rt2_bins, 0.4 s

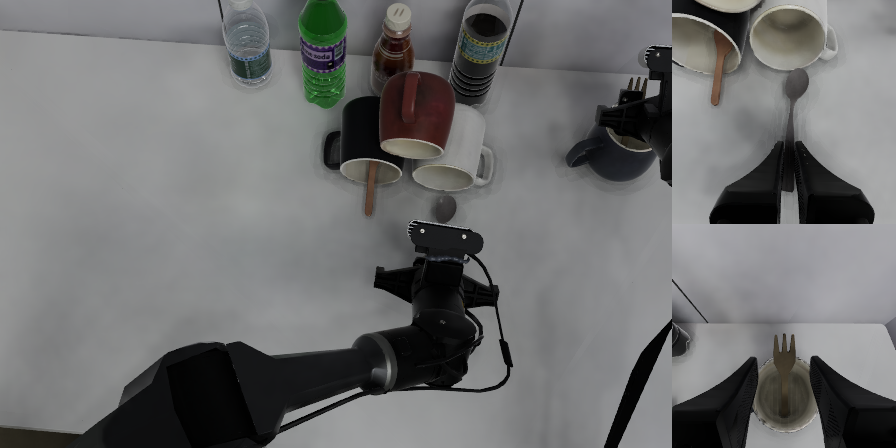R 572 -351 134, 76 -1 -65, 1 -100 3, 45. L 373 -114 33, 69 -2 -73, -6 -100 -3, 8. Camera 21 -24 948, 39 4 -92, 10 -100 0

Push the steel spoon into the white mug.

0 128 128 128 128 128 128 138 128 127 128 128 127 128 255
